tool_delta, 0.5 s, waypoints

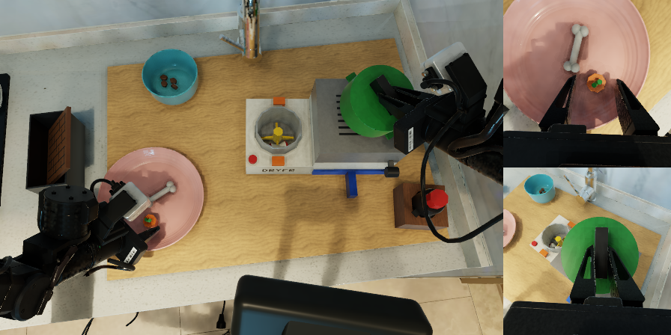R 199 464 249, -47 52 71, 83 -1 56, 14. L -192 647 101, 40 81 44, 73 2 -69, 43. Camera 702, 0 95 30, 100 0 0

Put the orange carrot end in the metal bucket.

R499500500500500500486 L493502517499500499501
